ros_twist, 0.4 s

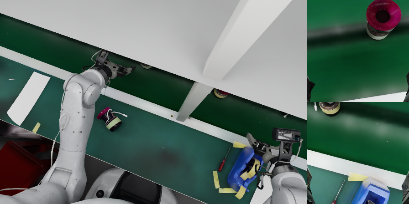R 459 -351 208, 79 21 -58, 26 -97 1, 121. L 562 262 173, 83 -11 -55, -14 -99 -1, 121. Camera 245 -1 919, 25 10 -96, 36 -93 0

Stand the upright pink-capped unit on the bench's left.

right_twist: {linear: {x: 0.000, y: 0.000, z: 0.000}, angular: {x: 0.00, y: 0.00, z: 0.00}}
right_gripper: {position: 0.121}
left_twist: {linear: {x: 0.092, y: -0.084, z: -0.042}, angular: {x: 0.00, y: -0.03, z: 0.08}}
left_gripper: {position: 0.121}
